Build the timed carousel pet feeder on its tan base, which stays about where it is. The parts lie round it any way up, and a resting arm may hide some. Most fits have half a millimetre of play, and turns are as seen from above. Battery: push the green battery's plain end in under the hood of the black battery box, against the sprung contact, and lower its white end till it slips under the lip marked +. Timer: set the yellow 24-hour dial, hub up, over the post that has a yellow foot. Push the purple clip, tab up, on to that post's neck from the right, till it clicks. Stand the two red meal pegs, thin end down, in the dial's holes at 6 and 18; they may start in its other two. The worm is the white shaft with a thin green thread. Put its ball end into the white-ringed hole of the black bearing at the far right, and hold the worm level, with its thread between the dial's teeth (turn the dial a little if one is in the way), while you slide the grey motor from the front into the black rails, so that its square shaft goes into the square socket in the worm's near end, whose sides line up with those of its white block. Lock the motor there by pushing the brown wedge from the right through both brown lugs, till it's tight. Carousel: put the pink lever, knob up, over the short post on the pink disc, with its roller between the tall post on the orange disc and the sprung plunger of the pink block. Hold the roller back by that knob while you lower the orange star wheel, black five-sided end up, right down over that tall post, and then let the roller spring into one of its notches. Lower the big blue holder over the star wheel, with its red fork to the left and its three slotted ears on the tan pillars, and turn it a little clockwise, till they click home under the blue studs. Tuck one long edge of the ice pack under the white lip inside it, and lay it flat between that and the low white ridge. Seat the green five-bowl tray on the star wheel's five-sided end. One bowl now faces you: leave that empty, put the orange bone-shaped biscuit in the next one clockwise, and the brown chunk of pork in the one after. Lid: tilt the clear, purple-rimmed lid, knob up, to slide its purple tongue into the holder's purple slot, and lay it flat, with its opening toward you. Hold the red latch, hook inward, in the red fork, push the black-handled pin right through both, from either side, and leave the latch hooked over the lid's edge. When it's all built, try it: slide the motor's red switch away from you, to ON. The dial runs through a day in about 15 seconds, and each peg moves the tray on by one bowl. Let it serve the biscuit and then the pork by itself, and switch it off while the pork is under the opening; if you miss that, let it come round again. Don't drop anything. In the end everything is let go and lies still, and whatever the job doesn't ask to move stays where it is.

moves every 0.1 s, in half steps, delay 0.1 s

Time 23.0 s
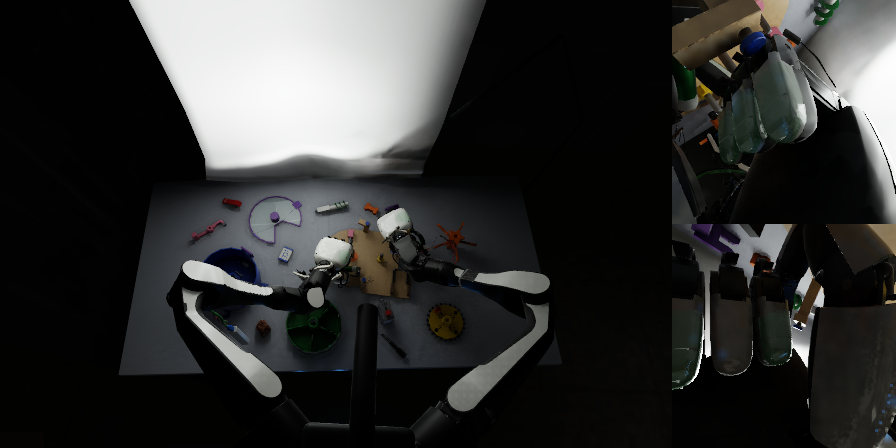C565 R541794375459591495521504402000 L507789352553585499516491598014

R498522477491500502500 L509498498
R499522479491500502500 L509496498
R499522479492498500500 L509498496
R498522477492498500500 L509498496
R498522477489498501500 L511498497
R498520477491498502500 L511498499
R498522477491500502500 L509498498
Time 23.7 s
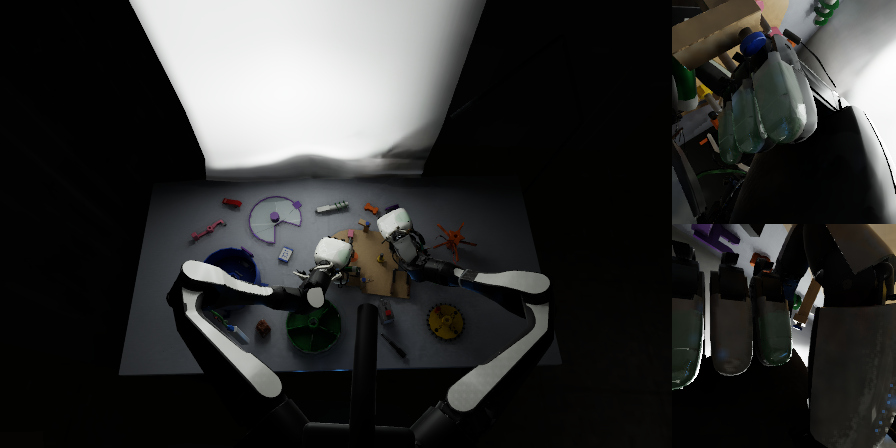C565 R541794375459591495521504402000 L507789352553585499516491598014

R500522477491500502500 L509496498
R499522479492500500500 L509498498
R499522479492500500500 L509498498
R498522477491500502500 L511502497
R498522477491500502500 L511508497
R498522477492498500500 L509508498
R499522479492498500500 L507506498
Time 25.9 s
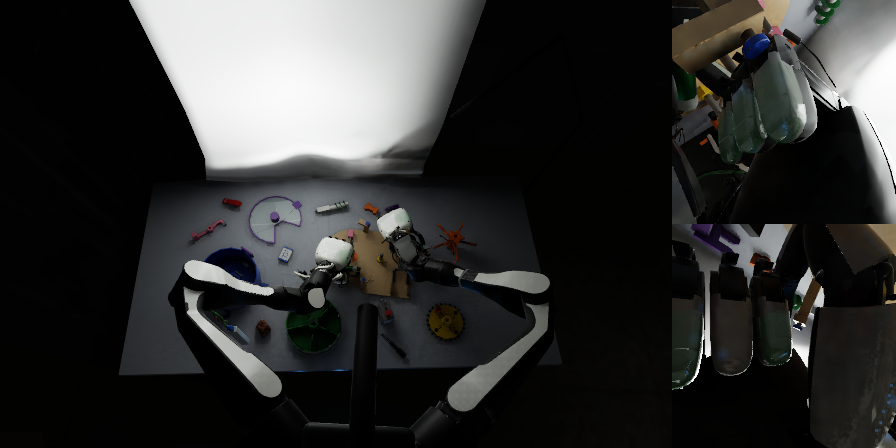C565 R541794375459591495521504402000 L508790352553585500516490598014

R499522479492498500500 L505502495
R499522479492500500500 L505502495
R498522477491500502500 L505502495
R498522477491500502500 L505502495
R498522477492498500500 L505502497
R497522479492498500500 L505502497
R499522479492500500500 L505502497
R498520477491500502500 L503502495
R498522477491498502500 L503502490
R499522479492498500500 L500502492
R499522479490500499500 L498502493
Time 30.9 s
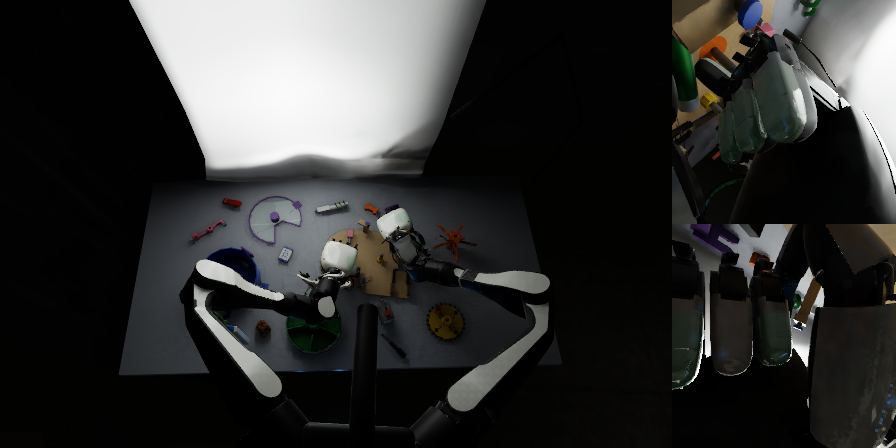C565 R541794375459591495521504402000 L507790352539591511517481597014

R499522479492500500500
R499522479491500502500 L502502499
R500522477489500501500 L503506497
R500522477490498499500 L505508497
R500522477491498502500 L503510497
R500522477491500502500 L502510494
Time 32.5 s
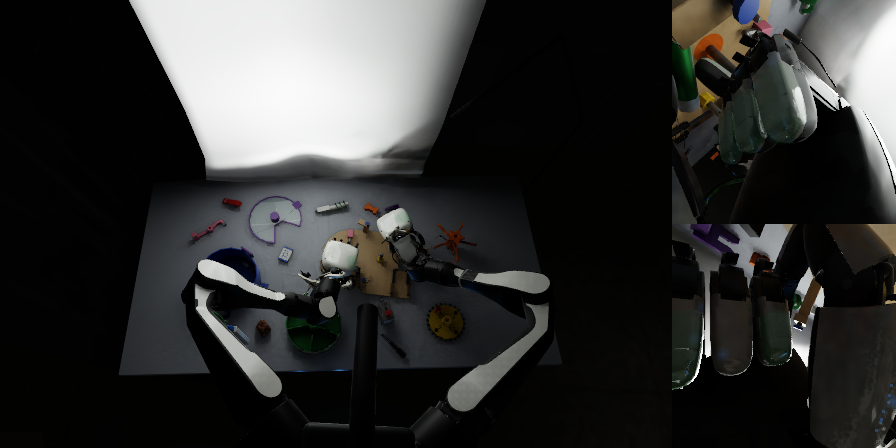C565 R541794375459591495521504402000 L508790353539591512517480596014

R500522477491500502500 L504496491
R500522477492500500500 L504496491498502499514
R500522477492498500500 L504498493
R499522479491498502500 L503498495
R499522479492500500500 L500496500501500498496
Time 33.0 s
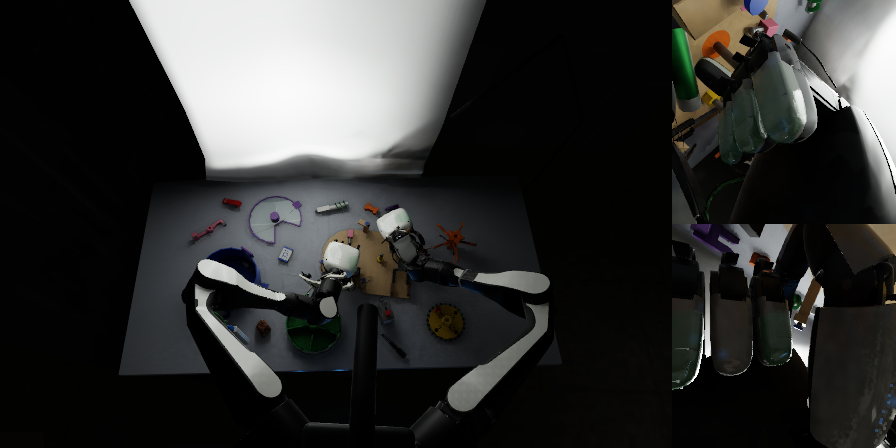C565 R541794375459591495521504402000 L509790351539592510518482597017

R500522477492500500500 L497494503502498499495
R500522477491500502500 L495494505
R500522477491500502500 L494494507
R500522477492498500500 L497494505
R500522477492498500500 L497494505
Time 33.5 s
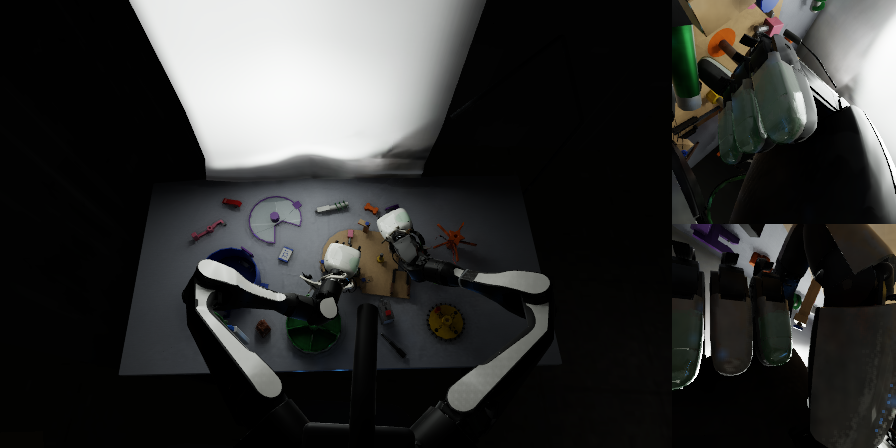C565 R541794375459591495521504402000 L509791350539592509519483597017

R500522477492500500500 L497494505502500501505
R499522479492500500500 L494492507504500501505
R499522479492500500500 L494492509
R500522477489498501500 L494492507
R500522477489498501500 L494492507
R498520477491500502500 L494492507
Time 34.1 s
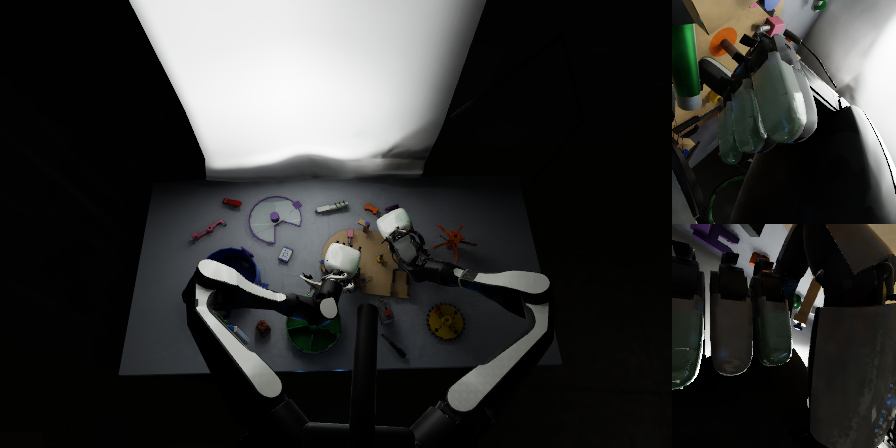C565 R541794375460591495522504402000 L509791350539592508519483597017

R500522477491500502500 L494494507
R499522479491500502500 L494496509
R501520480492500500500 L494498507
R500522477492500500500 L494498507
R500522477491500502500 L494496509502498499490
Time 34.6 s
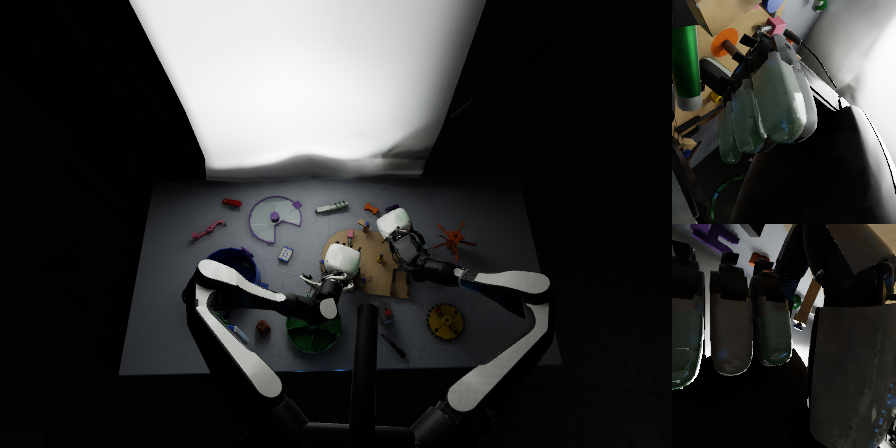C565 R541794375459591495521504402000 L509791350539592508519483597017

R499522479491500502500 L496494509502498499490
R499522479492500500500 L494492509504498501494
R500522477492500500500 L494492509
R500522477491500502500 L496492509
R500522477491500502500 L496492509
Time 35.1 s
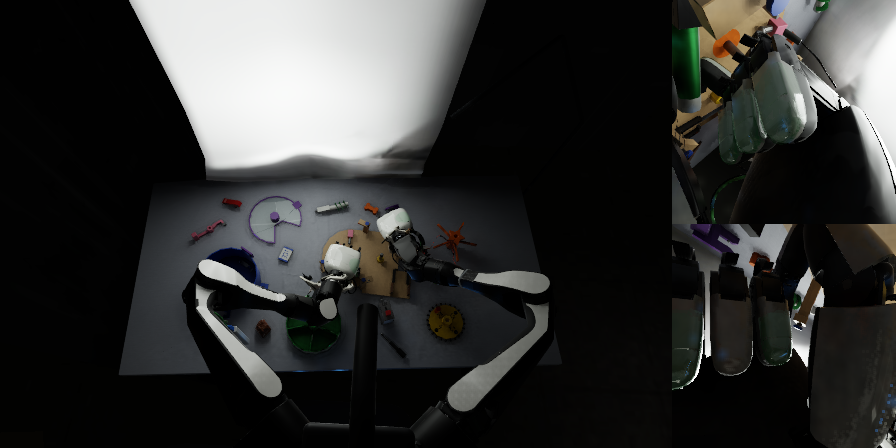C565 R541794375459591495521504402000 L509791350539592508519483597015

R500522477492498500500 L494492509504498499489
R500522477492498500500 L494494509
R500522477492500500500 L494492509
R499522479492500500500 L494492509
R499522479492500500500 L494494509
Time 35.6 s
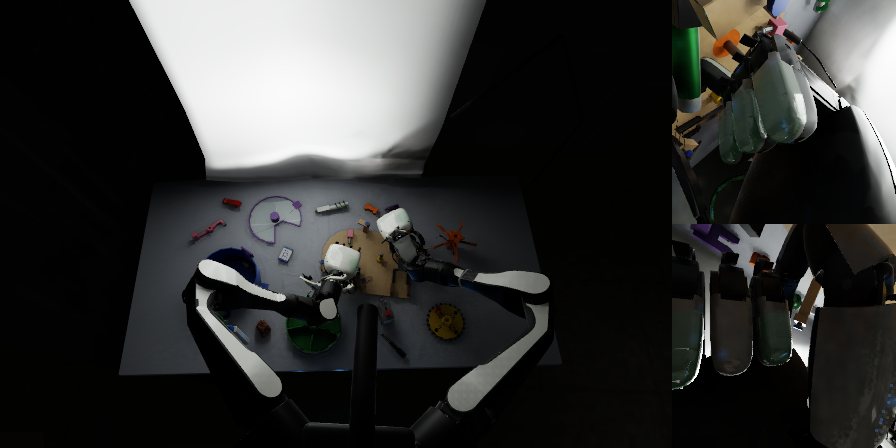C565 R541794375459591495521504402000 L509791350540591508519483597015

R500522477491498502500 L494494509
R500522477491498502500 L494492509
R500522477492498500500 L494492509
R500522477490500499500 L494492509
R500522477490500499500 L494492509
R498522477491500502500 L494492509
R498522477491500502500 L496494509
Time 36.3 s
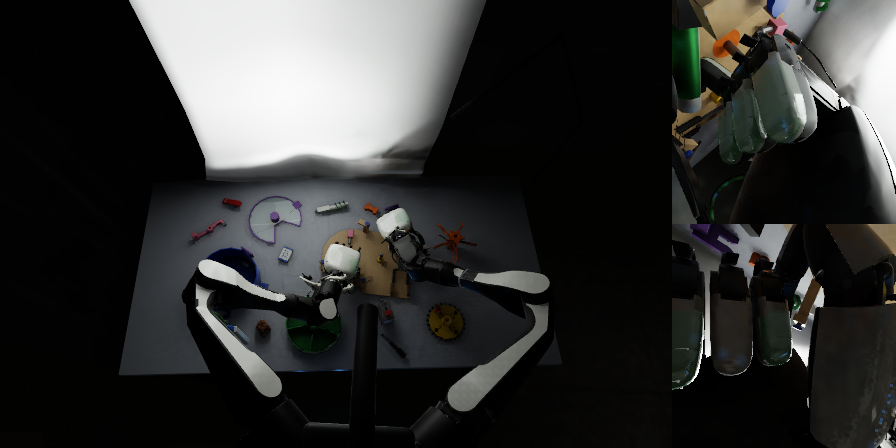C565 R541794375460591495522504402000 L509791350540591508519483597015

R500522477491500502500 L496496507
R499522479491500502500 L495498505
R499522479491500502500 L497496505
R500522477491500502500 L497496505
R500522477491500502500 L495498505
R500522477492498500500 L495498503
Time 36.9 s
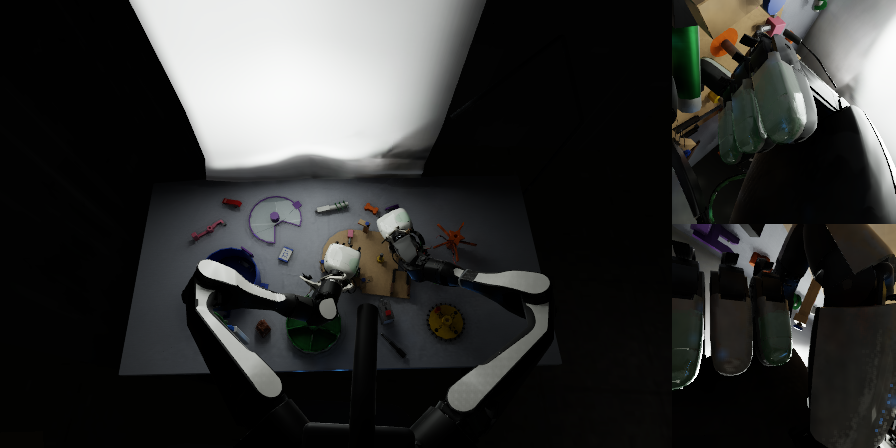C565 R541794375459591495521504402000 L509791350540591508519483597015

R500522477492498500500 L495498505
R500522477492500500500 L495498505
R500522477492500500500 L497498505
R499522479492500500500 L497498505
R499522479491500502500 L497496503
R500522477491498502500 L497498503
R500522477492498500500 L497498505
R500522477490498499500 L497498505
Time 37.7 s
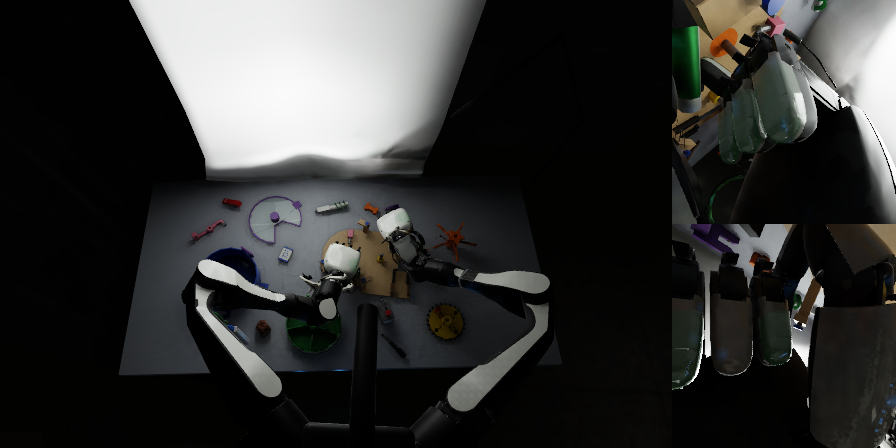C565 R541794375459591495521504402000 L509791350540591509519483597015

R500522477490500499500 L495498503
R500522477491500502500 L497498503
R498522477491500502500 L497496505
R500522477491500502500 L497498505
R499522479491500502500 L495498503
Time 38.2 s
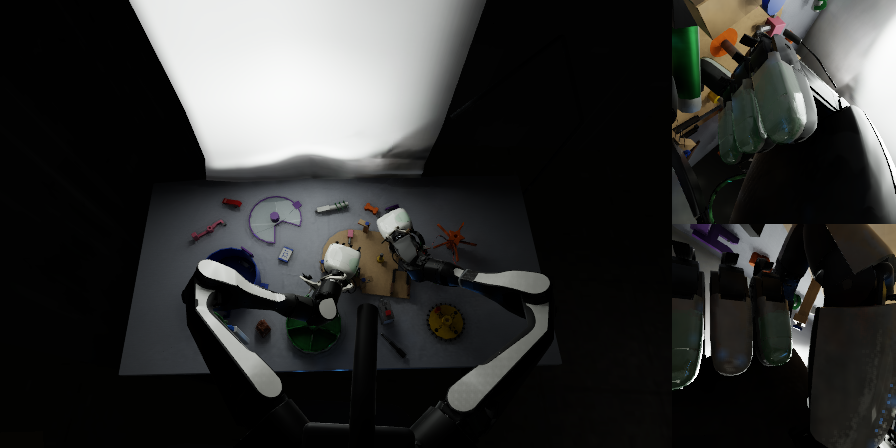C565 R541794375459591495521504402000 L509791350540591509519483597015

R500522477491500502500 L497498503
R500522477491500502500 L496498507504488501490
R500522477492500500500 L496498509506480502490
R499520479492500500500 L500500508506476502490
R500522477492500500500 L502500507504476499490
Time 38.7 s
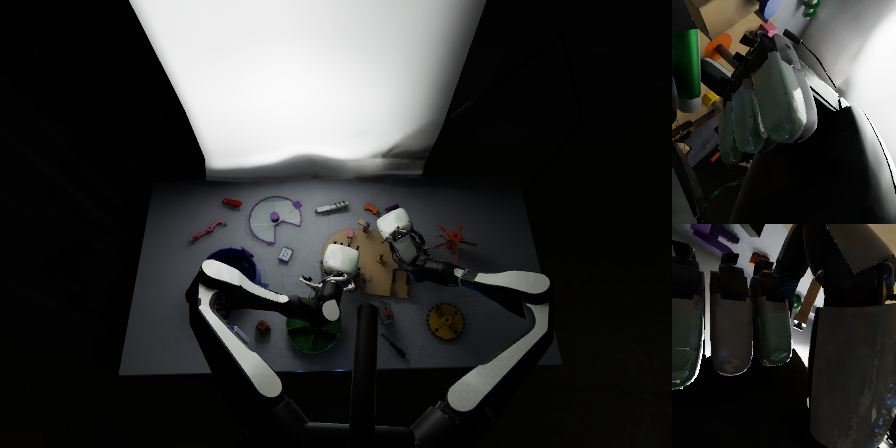C565 R541794375459591495521504402000 L509791351538591515510480597015

R500522477491500502500 L502500507504478499490
R499522479491500502500 L501500504504480501490
R499522479492500500500 L499502504503486503490
R500522477492498500500 L495504503501492502490
R500522477491498502500 L489504503501496504490
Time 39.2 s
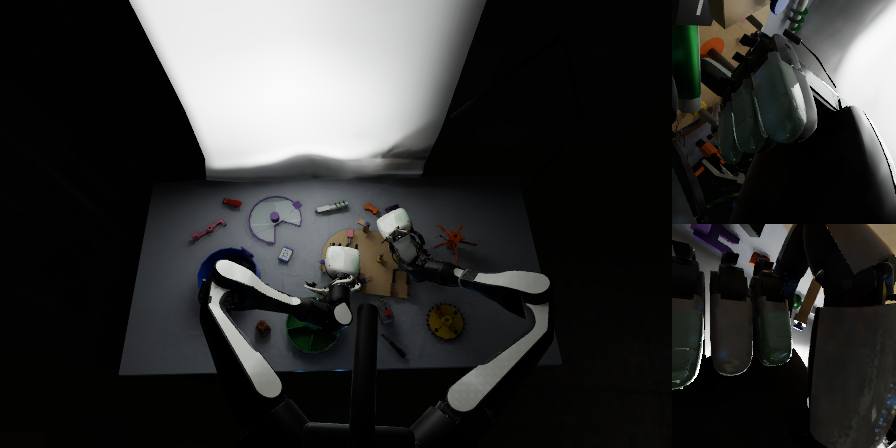C565 R541794375459591495521504402000 L509791352536591522498477597015

R500522477491498502500 L484504504
R500522477490500499500 L482502506
R500522477490500499500 L478502507
R497522479491500502500 L474502506501496504490
R500522477491500502500 L469504506500496506490
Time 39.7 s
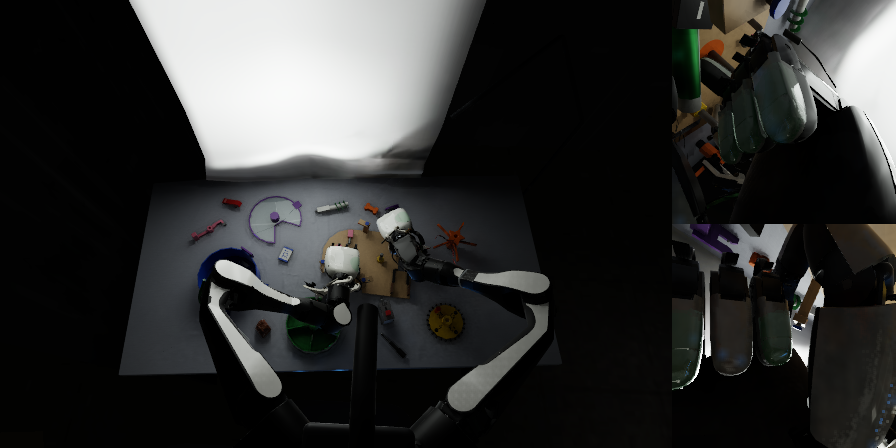C565 R541794375460591495522504402000 L509791352536591522498477597015

R500522477491500502500 L471502509502496507490
R499522479491500502500 L475502510502494507490
R500522477491500502500 L475502510502494507490
R500522477492500500500 L477502510501494504490
R500522477492498500500 L477502510503494505490
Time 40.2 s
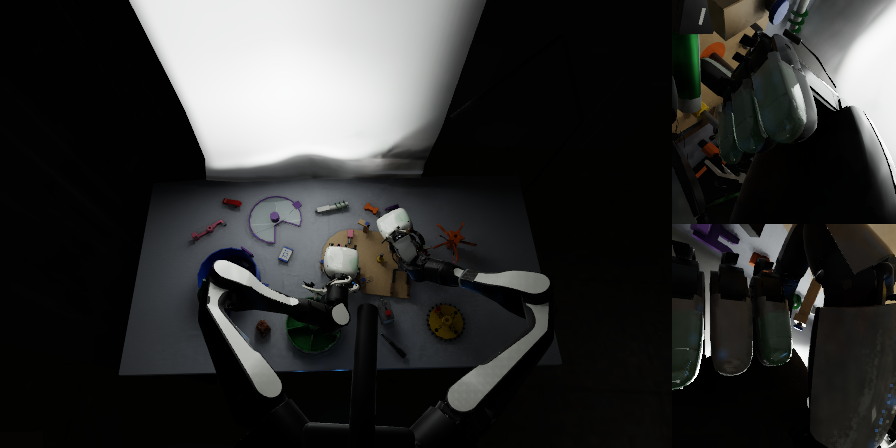C565 R541794375459591495521504402000 L508791351536591521499477597015

R499522479492500500500 L475502510502494507490
R499522479492500500500 L475502510500494506490
R500522477491500502500 L477502510501494504490
R500522477491500502500 L477500510503492505490
R500522477492498500500 L475500510503492505490
R500522477492498500500 L477502510503494505490
R499522479492498500500 L477502510502494507490
R499522479492500500500 L477502508500494506490
R500522477491500502500 L475502510500492506490
R498522477491498502500 L477502510501492504490
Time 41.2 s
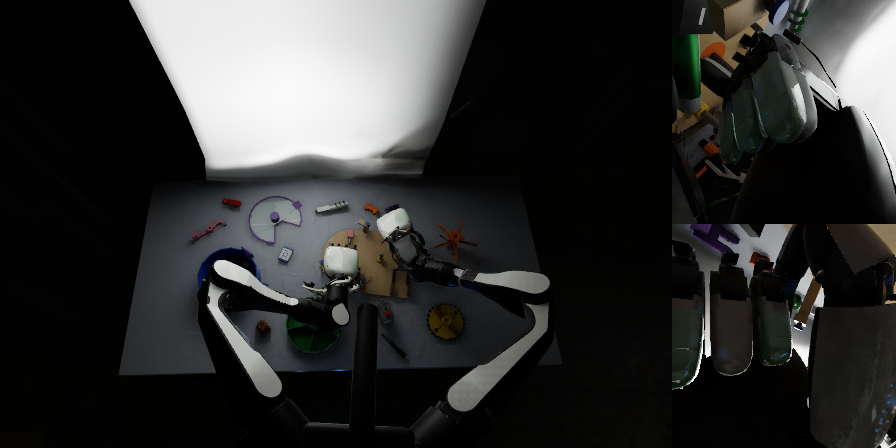C565 R541794375459591495521504402000 L508791351536591521499477597015

R500522477492498500500 L477502510503494505490
R500522477492498500500 L475502510503494505490
R500522477492500500500 L477502508503494505490
R499522479492500500500 L477502510500494506490
R499522479489500501500 L475502510500494506490
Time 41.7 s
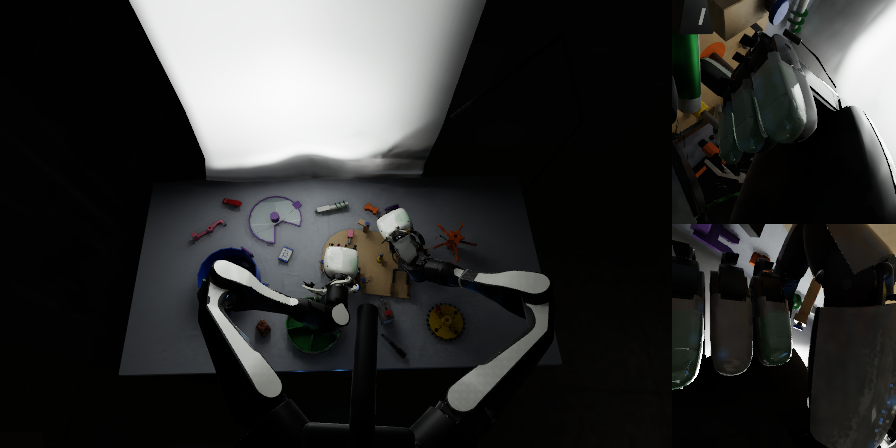C565 R541794375459591495521504402000 L508791351536591522499477597015

R498522477489498501500 L475502510501492504490
R498522477491498502500 L477500510503492505490
R500522477492500500500 L477502508503494505490
R500522477492500500500 L477502510502494507490
R500522477491500502500 L475502510502494507490
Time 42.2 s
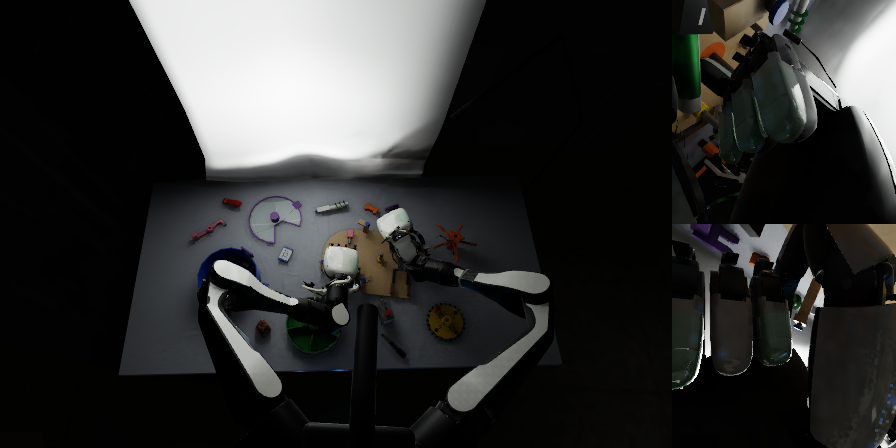C565 R541794375459591495521504402000 L508791351536591522499477597015

R499522479491500502500 L475502510500494506490
R500522477492500500500 L477502510501492504490
R500522477492498500500 L470502511502492507490
R500522477491498502500 L465504514503494511490
R499522479492500500500 L461506515503494513490
R500522477492500500500 L458506518503492513490
R500522477491500502500 L458506518503490511490
R499522479491498502500 L458506518503490511490
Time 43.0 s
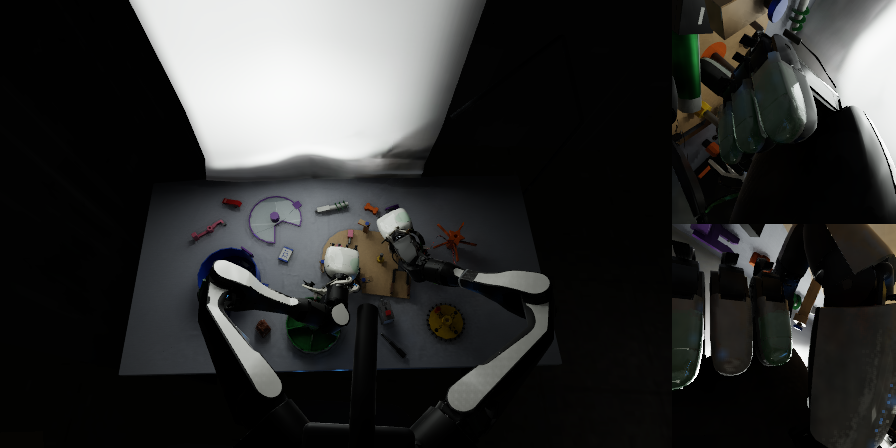C565 R541794375459591495521504402000 L508791351534591521501477597015

R499522479492498500500 L458506518503490511490
R500522477490500499500 L458506518504490509490
R498522477489500501500 L458504518502490509490
R497522479491500502500 L458504518502490509490
R500522477491500502500 L458504518502488509490
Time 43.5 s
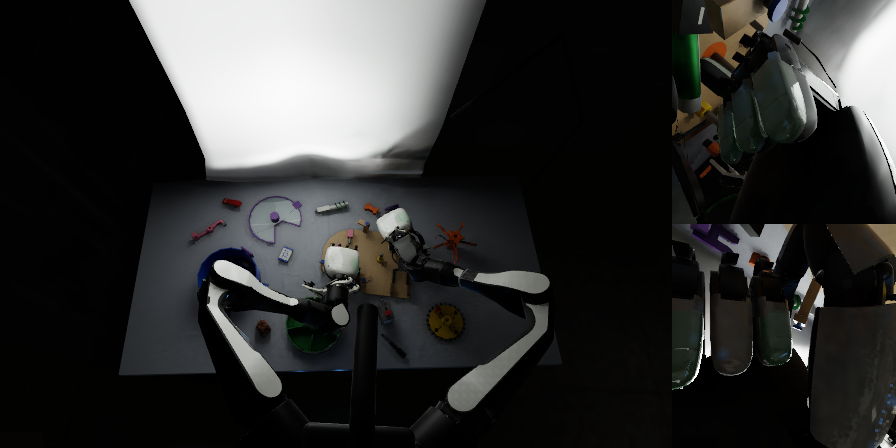C565 R541794375460591495521504402000 L508791351534592521502477597015

R500520477491500502500 L458504518504488509490
R500522477491500502500 L458504518504488509490
R499522479491500502500 L454506519503486513490
R499522479492498500500 L447506519502484515490
R500522477492498500500 L443506520502480515490
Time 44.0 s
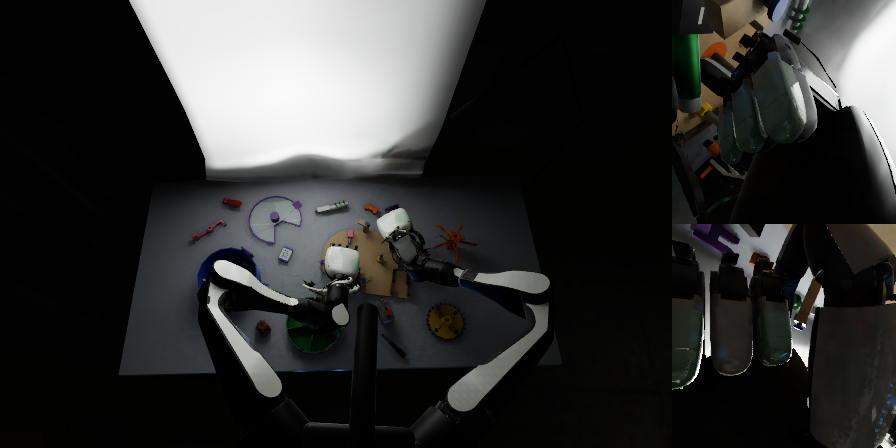C565 R541794375459591495521504402000 L508791351533592521502477597015

R500520477492500500500 L439506521504478518490
R500522477492500500500 L439506519504480516490
R499522479491500502500 L441504520502482515490
R499522479491500502500 L439504519502482515490
R500522477492498500500 L439504519503484513490
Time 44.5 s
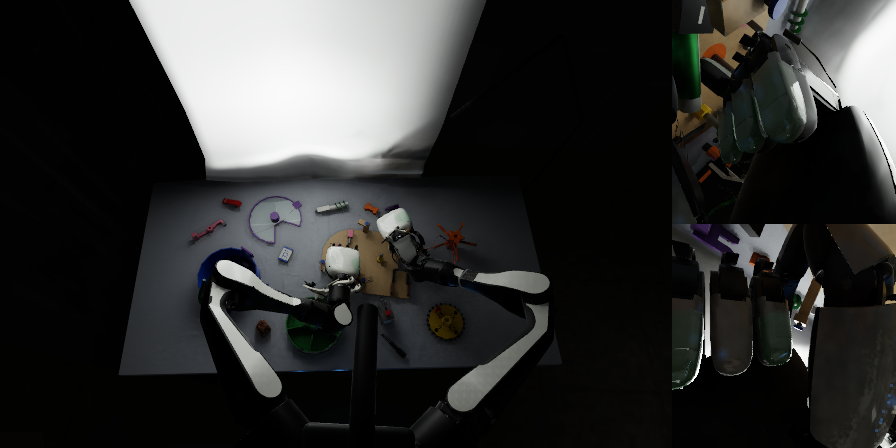C565 R541794375459591495521504402000 L508791352532592522500477597015

R500522477492498500500 L441504520503484513490
R500522477492498500500 L441504520503484513490
R501522480492500500500 L441504520503484513490
R502522478492500500500 L441506520503484513490
R500522477492500500500 L450504518501486511490
R500522477492498500500 L459502514500488508490
R499522479491500502500 L465502514498490508490
R502522478492500500500 L474500512498492506490
R500522477492498500500 L481500509497494503490
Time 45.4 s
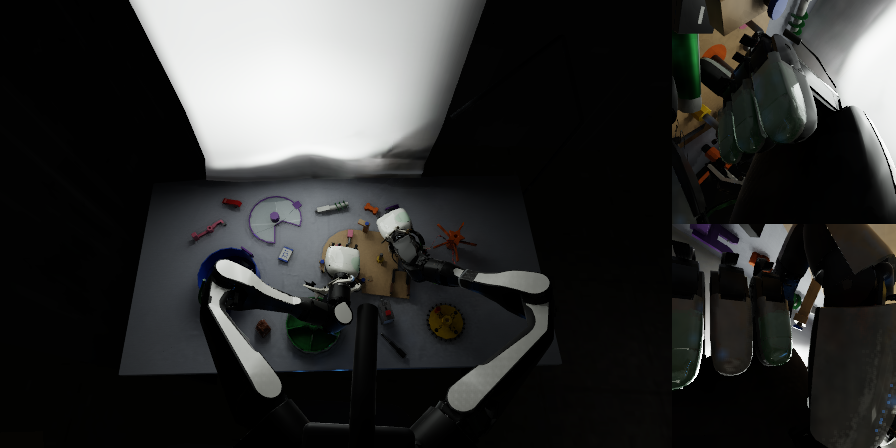C565 R541794375459591495521504402000 L508791352532593521499479598015

R500522477492498500500 L490498508498496501490
R501522480492500500500 L497498505498498499490
R502522478492500500500 L501498504499498498490
R500522477491498502500 L501498504
R500522477492498500500 L501498502498500499490
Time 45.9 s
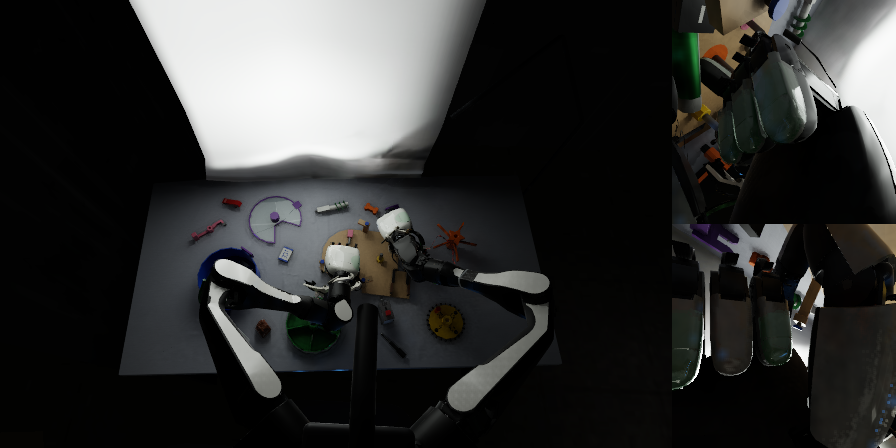C565 R541794375459591495521504402000 L508791352533593518498481598015

R502522478490500499500 L506498502499500498490
R500522477489500501500 L502502501498500499490
R500522477491500502500 L498504501
R500522477491500502500 L498506499
R502522478491500502500 L498508499498500501490
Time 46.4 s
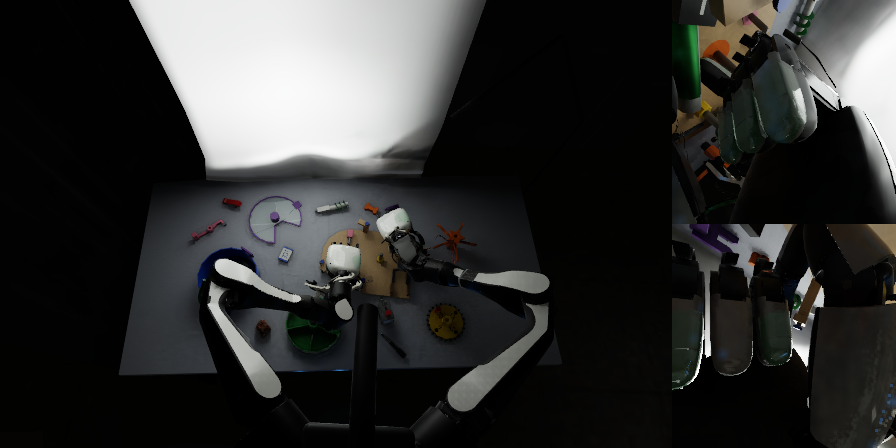C565 R541794375459591495521504402000 L509791352534592517499482598015

R500522477492500500500 L498508499
R500522477492498500500 L496506501
R500522477492500500500 L496506499
R502522478492500500500 L496506499
R500522477491500502500 L496506499
R501522480492500500500 L496506499
R501522480492500500500 L498506499
R500522477492498500500 L496506499
R500522477491498502500 L498506499
R500522477492500500500 L496506499
R502522478490500499500 L497506497
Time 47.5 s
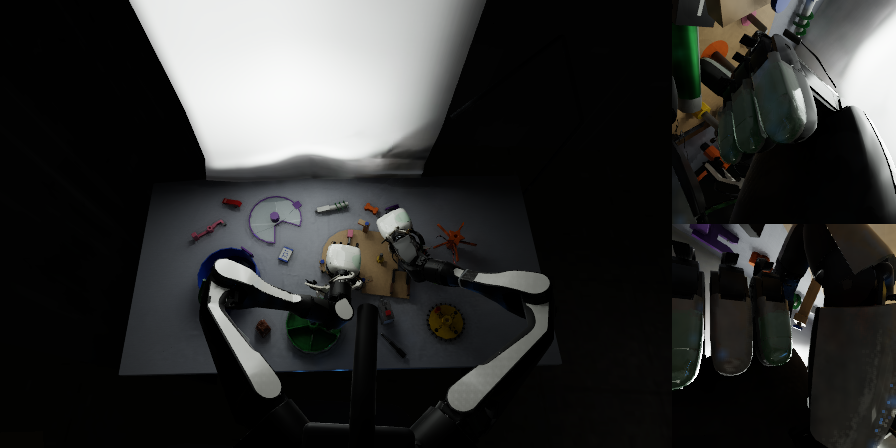C565 R541794375459591495521504402000 L509791352534592518499482598015

R499522479490500499500 L499506498
R499520479491500502500 L496506499
R500522477491500502500 L496506499
R502522478491500502500 L496506499
R500522477491500502500 L496506499
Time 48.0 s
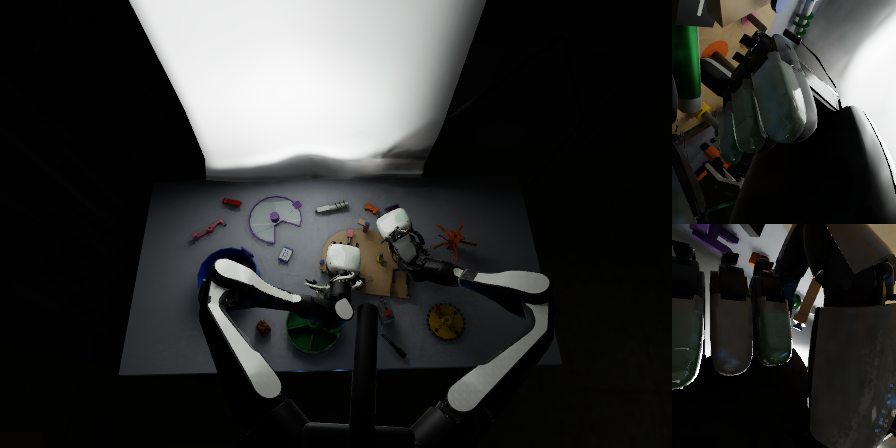C565 R541794375459591495521504402000 L509791352534592518499482598015

R500522477491498502500 L496506499
R500522477492498500500 L499506498
R502522478492500500500 L499506498
R500522477492500500500 L499504498
R500522477492500500500 L497504497
R499522479492500500500 L497504497
R501522480492500500500 L499502498499500498490
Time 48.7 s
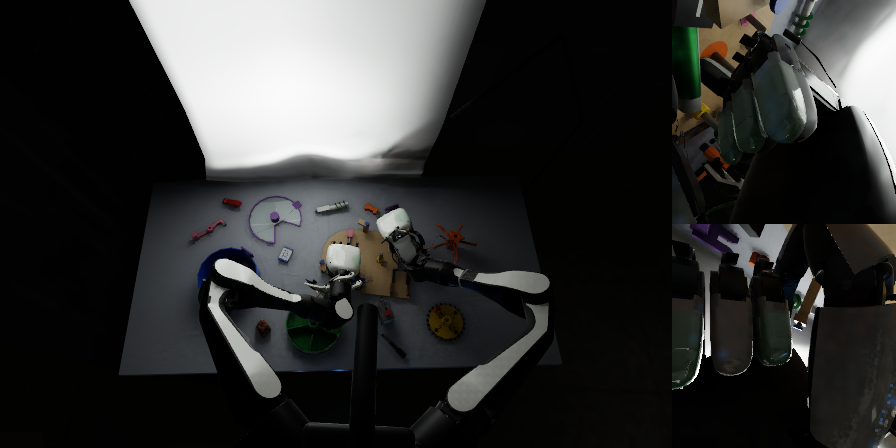C565 R541794375459591495521504402000 L509791352534592518499482598015

R500522477491500502500 L499502498498502493490
R500522477491498502500 L497500497498502493490
R500522477492498500500 L494498498499502496490
R500522477492500500500 L494498500
R500522477492500500500 L492500500
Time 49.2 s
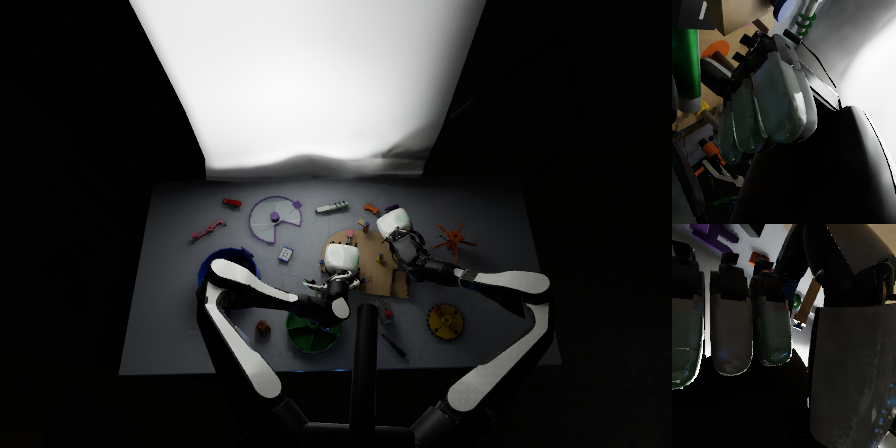C565 R541794375459591495521504402000 L509791352538591516499483599015

R499522479492500500500 L492500500
R501522480491500502500 L489500501
R500522477491500502500 L487502501
R500522477492498500500 L487502501
R500522477490498499500 L485502502501496504490
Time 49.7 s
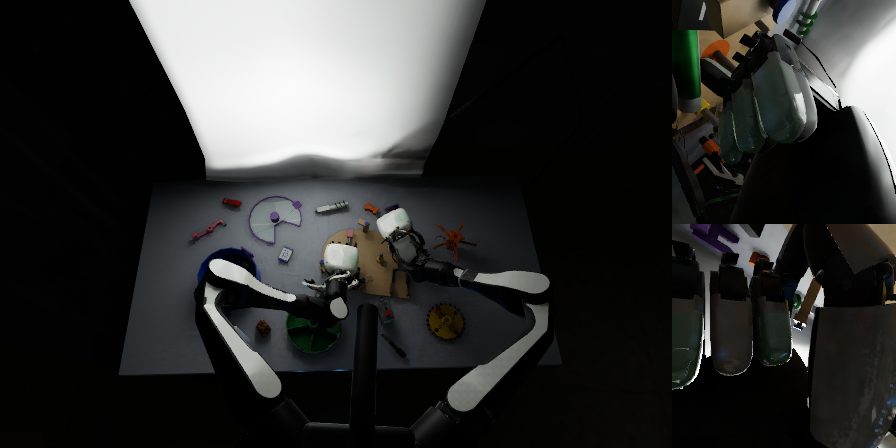C565 R541794375459591495521504402000 L509791352539591515500483599015

R500522477490498499500 L483502502500496506490
R500522477491500502500 L482502504500496506490
R500522477491500502500 L482502504500496506490
R500522477491500502500 L478502505502496507490
R500522477491500502500 L476504506502494509490
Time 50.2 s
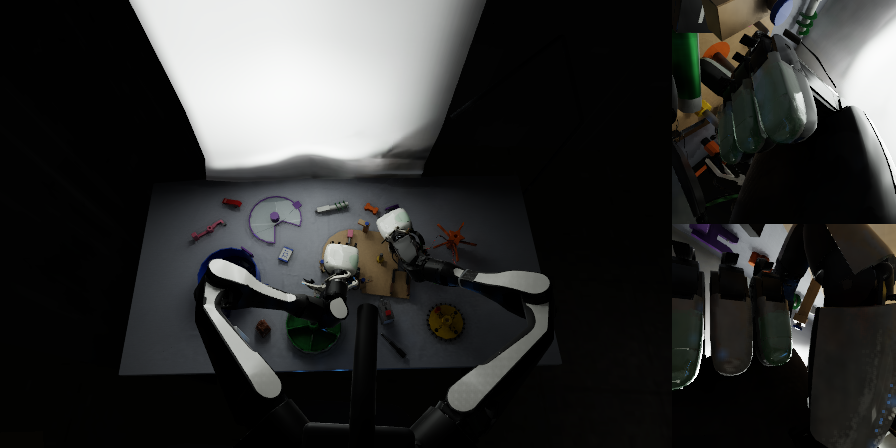C565 R541794375459591495522504402000 L508791352538591515501483599015

R500522477491500502500 L473504507502494509490
R500522477492500500500 L469504508502492509490
R499522479492500500500 L466504510502492509490
R501522480492500500500 L462504511503490511490
R500520477491500502500 L462504511501490511490
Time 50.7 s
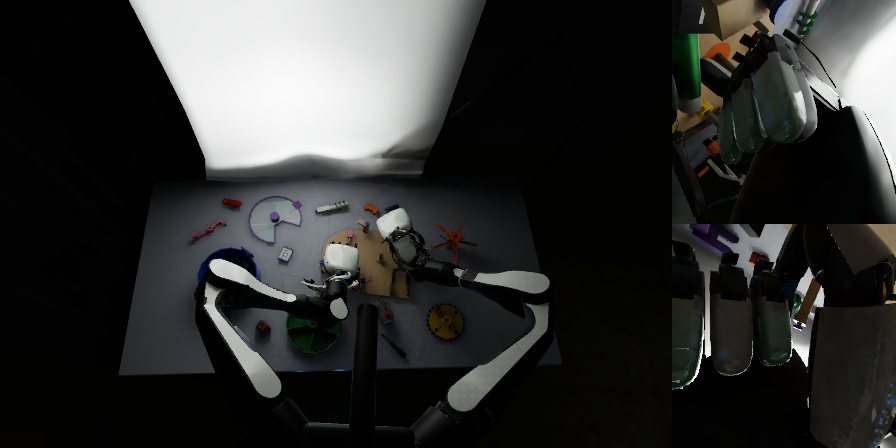C565 R541794375459591495521504402000 L508792352536592515502483599015

R500522477491500502500 L464504511502490509490
R499522479492500500500 L468502510502492507490
R501522480492500500500 L473502509502494507490
R500522477492500500500 L475502510502494507490
R500522477492500500500 L475502510502494507490
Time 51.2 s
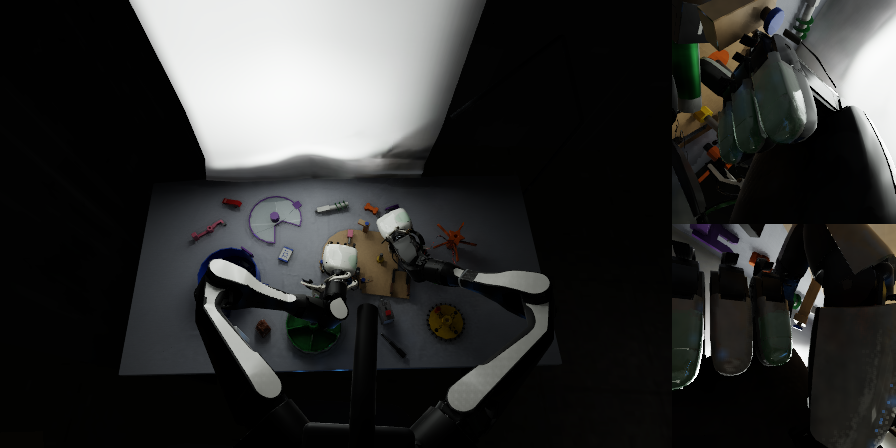C565 R541794375459591495521504402000 L507792352534593516501483599015

R500522477491500502500 L475502510503494505490
R501522480491500502500 L475502508501494504490
R502522478490498499500 L472502511503492511490
R500522477490498499500 L469502515504492516490
R500522477491500502500 L474504512502494517490
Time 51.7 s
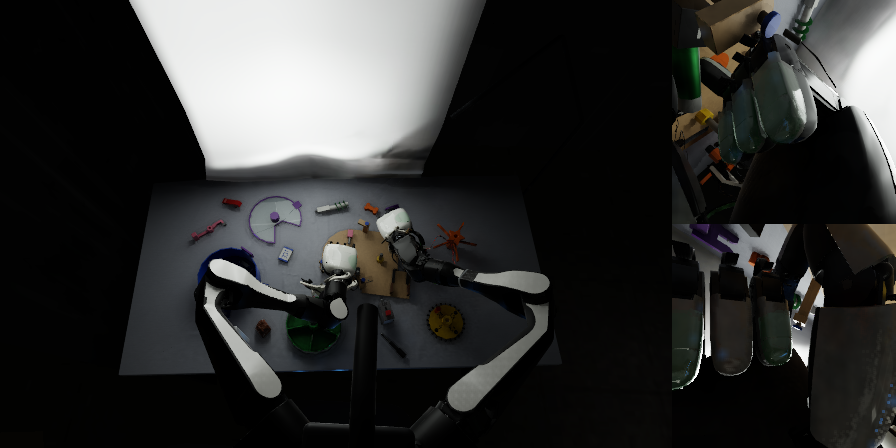C565 R541794375460591495522504402000 L506792352531594516502482598015

R500522477491500502500 L474504512501494519490
R502522478491500502500 L476504512499492518490
R500522477492500500500 L478504513499492518490
R500522477492500500500 L478506513499494520490
R501522480492500500500 L478506513501494521490
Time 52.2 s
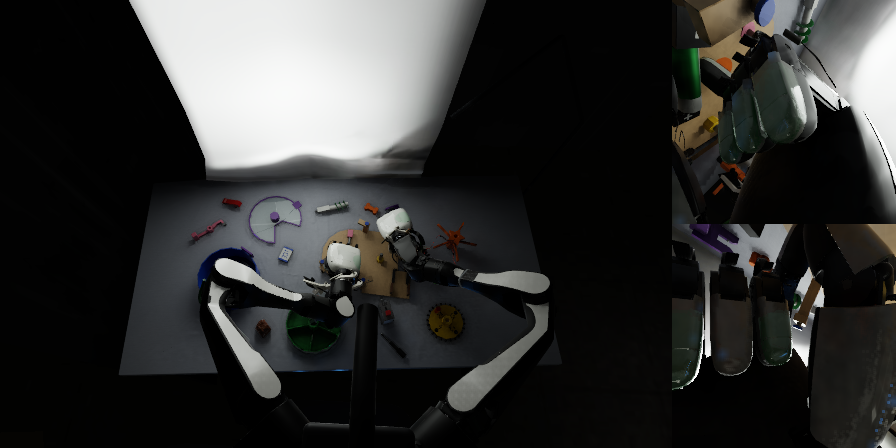C565 R541794375459591495521504402000 L506793352520597514504485599015

R499522479491500502500 L478506513501494519490
R500522477491500502500 L478508513499494518490
R500522477492500500500 L478508513500494515490
R500522477492498500500 L478508513502494509490
R502522478492500500500 L478506515503494505490
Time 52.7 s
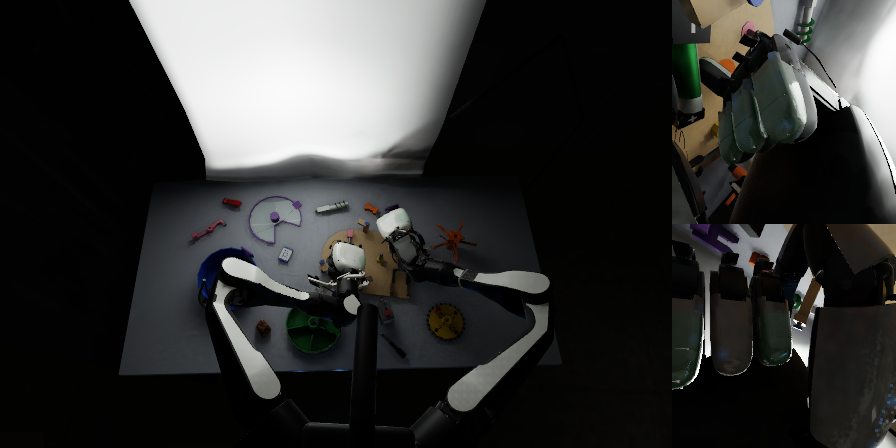C565 R541794375459591495521504402000 L506793352510599513506486599015

R499522479492500500500 L476506514501494504490
R501522480492500500500 L476506514503494505490
R500522477491500502500 L476506514503494505490
R500522477491500502500 L476506514503494505490
R500522477492498500500 L476506514501494504490
R500522477490498499500 L479504511503494505490
R499522479492500500500 L481500509503494505490
R500522477491500502500 L483500508503496505490
R500522477491500502500 L484498506503496505490
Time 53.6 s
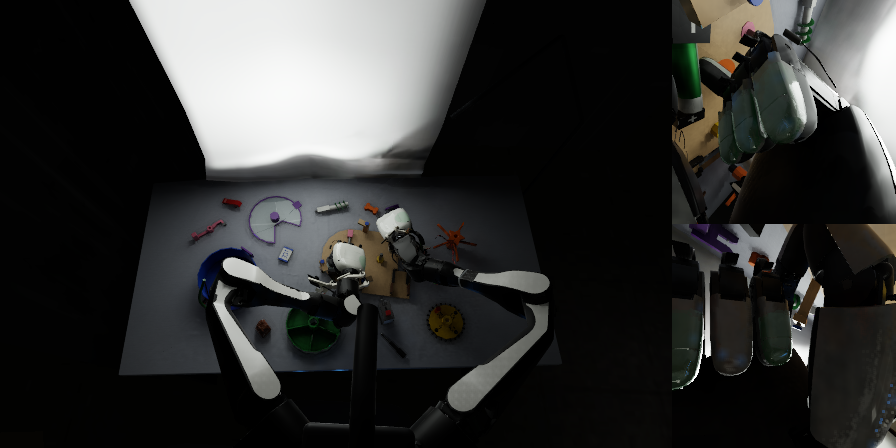C565 R541794375459591495521504402000 L506793352510599513506486599015

R500522477491500502500 L489498503501496502514
R499522479491500502500 L491498502501498502507
R499522479492500500500 L494496500501498502509
R500522477492500500500 L496496499502498501507
R500522477491500502500 L496498499502498501506
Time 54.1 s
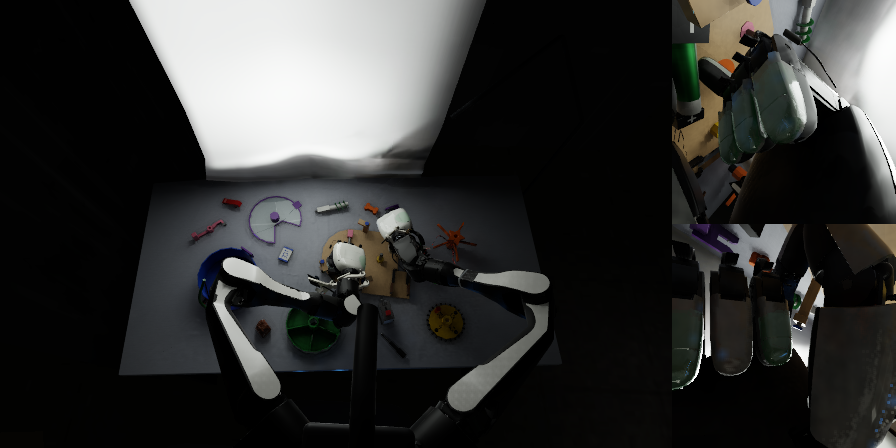C565 R541794375459591495521504402000 L505793352509599514505486599017

R500522477491498502500 L498498499500500500505
R501522480492498500500
R502522478490500499500
R500522477490500499500
R500522477491500502500
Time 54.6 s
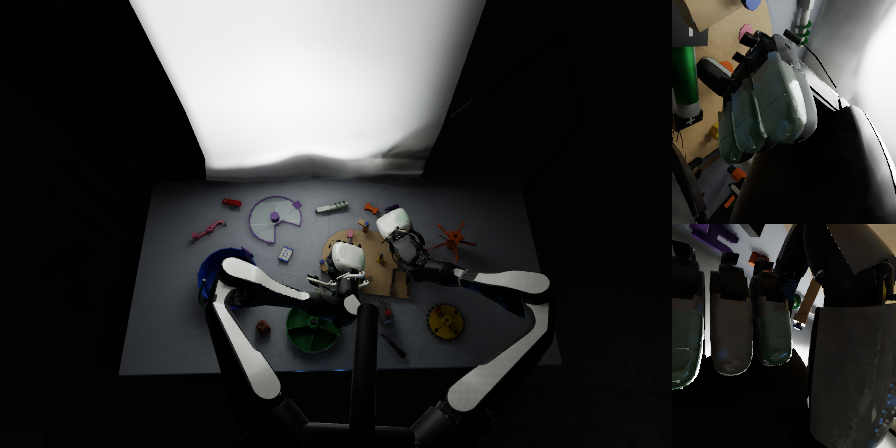C565 R541794375460591495521504402000 L505793352510599514506486599018

R499522479491500502500
R500522477491500502500
R500522477492500500500
R500522477492500500500
R501522480492500500500
R499522479491500502500
R500522477491500502500 L502482501
R500522477492498500500 L502464501
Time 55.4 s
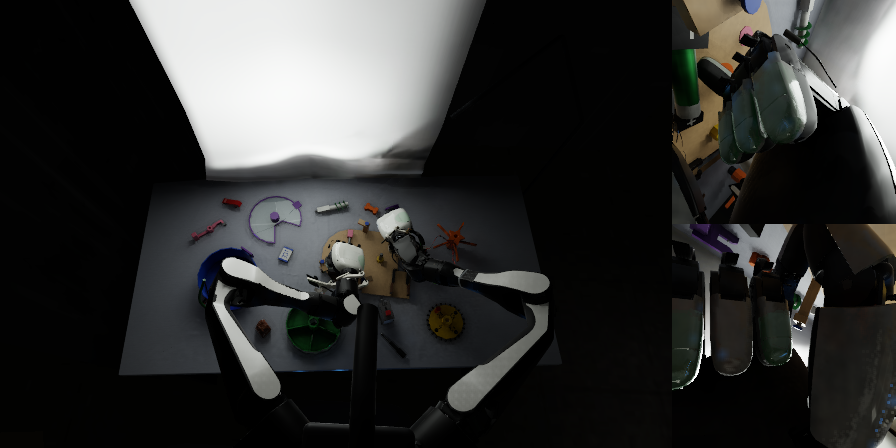C565 R541794375459591495521504402000 L504792352508599513505486599018

R500522477492498500500 L508460500502508499496
R502522478492500500500 L516468500503516497500
R501522480492500500500 L519484499501522498491
R499522479492498500500 L521492499501524498492
R500522477491498502500 L523494500501524498495
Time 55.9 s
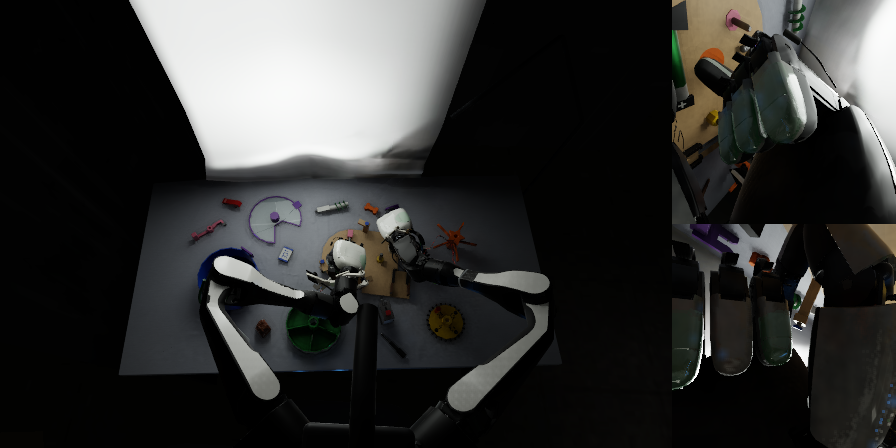C565 R541794375459591495521504402000 L506787351510599512516487598012

R500522477491500502500 L521496499501524498490
R500522477492500500500 L519498499501522498492
R499522479492500500500 L513500499502516499500
R499522479492500500500 L508498500502508499500
R500522477490500499500 L506498500
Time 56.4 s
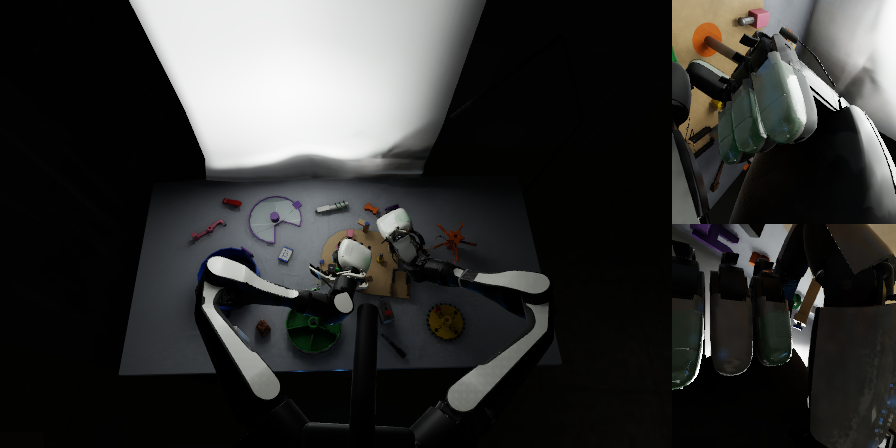C565 R541794375459591495521504402000 L509787351512599511529486595000

R500522477489500501500 L506498500
R500522477491500502500 L506498500
R500522477491500502500 L506498500
R500522477491498502500 L506498500
R501522480491500502500 L504498499
